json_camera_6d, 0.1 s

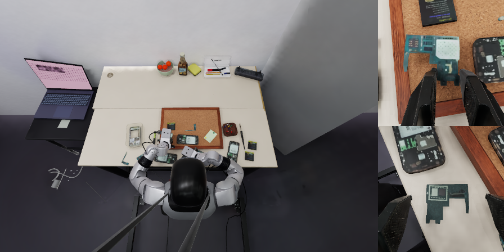R -15 181 976, -58 8 81, 44 -81 40, 77. L -120 82 1012, 11 -24 96, 99 11 -9, 23. Camera 1002, -1 -44 -90
{"right": {"position": [-0.015, 0.181, 0.976], "rotation": [-0.684, -0.585, -0.435, 0.435, -0.807, 0.400], "gripper": 0.077}, "left": {"position": [-0.120, 0.082, 1.012], "rotation": [0.088, -0.965, -0.249, 0.990, 0.113, -0.086], "gripper": 0.023}}

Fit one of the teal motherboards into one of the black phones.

{"right": {"position": [-0.016, 0.180, 0.976], "rotation": [-0.684, -0.585, -0.435, 0.435, -0.807, 0.400], "gripper": 0.079}, "left": {"position": [-0.114, 0.083, 1.013], "rotation": [0.233, -0.938, -0.256, 0.948, 0.278, -0.156], "gripper": 0.018}}
